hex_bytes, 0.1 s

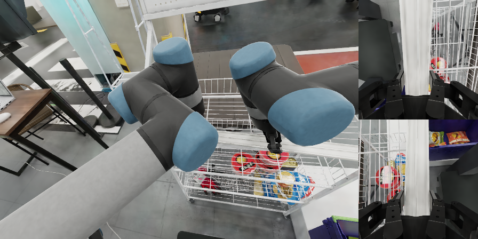R 207 431 236, 37 92 -9, -25 0 -97, 40. L -11 427 293, 11 99 -3, 25 0 97, 39. Camera 1400, -14 75 64, 98 19 0

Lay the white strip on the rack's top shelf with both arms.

8037CC7F77FB8067FDFF180082E8017FE7F87F9FF0
